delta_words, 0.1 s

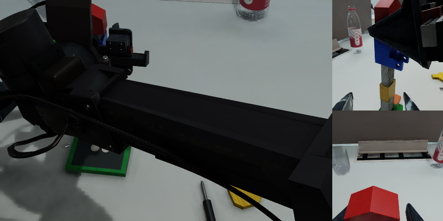R -97 407 477, 13 27 95, 99 0 -14, 52. L -186 456 451, 92 3 39, 39 -1 -92, 48. Camera 623, 0 77 63, 100 0 0

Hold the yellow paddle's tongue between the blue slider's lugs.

R left 1 up 5 tipaway 1 tipleft 1 open 1 L right 0 tipaway 0 open 1
